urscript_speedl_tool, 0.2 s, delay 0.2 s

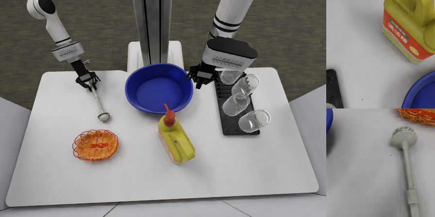R -319 634 347, 27 82 -51, -89 1 -46, 16. L 127 440 254, -8 98 -20, -98 -4 20, 0. Camera 650, 2 93 36, 100 -2 0

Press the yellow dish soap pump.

speedl(in_tool([0.003, 0.002, -0.001, -0.03, 0.04, 0.01]), a=5) # right
rq_move(255) # right
speedl(in_tool([0.008, 0.035, -0.040, -0.01, 0.02, 0.06]), a=5) # left
rq_move(255) # left
